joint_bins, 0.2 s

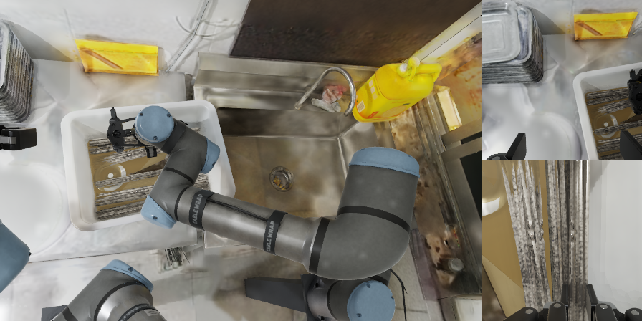R joints -28 -126 -86 -47 75 -38, 524 186 59, 31 4 -95, 94 14 31, 19. L joints -45 -54 -110 -86 71 42, 375 424 416, 47 0 -88, -1 -100 -1, 88. Camera 146 196 955, 30 -30 -91, -10 -95 28

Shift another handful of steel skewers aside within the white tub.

128 128 128 128 128 128 0 128 128 128 128 128 128 255
